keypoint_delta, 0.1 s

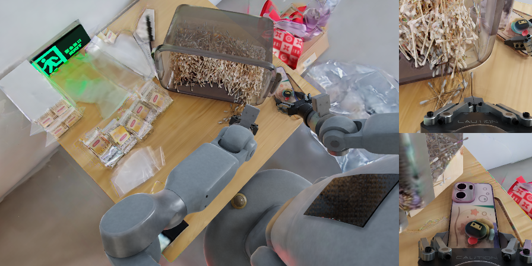R 306 987 402, -24 71 67, 94 0 33, 75. L 163 985 316, 23 84 50, 91 0 -42, 1. Camera 994, 0 97 26, 100 0 0

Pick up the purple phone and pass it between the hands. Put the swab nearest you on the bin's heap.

R502497498516500506484500495 L498501494495500500503500496
